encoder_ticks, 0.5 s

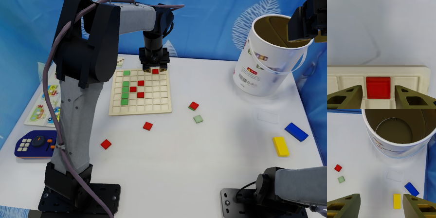R joints -12 77 97 -84 -5 -10, 274 -270 301, 45 1 -90, 0 -100 -2, 43. L joints -22 131 104 -53 -5 -27, 453 67 22, 19 3 -98, 10 -99 -1, 31. Camera -81 6 554, 55 3 -83, 4 -100 -1
1915,2925,3149,1093,1986,1935,43,1798,3544,3233,1446,1991,1741,31

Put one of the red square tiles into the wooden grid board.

1915,2925,3149,1093,1986,1935,45,1803,3537,3237,1436,1992,1744,31
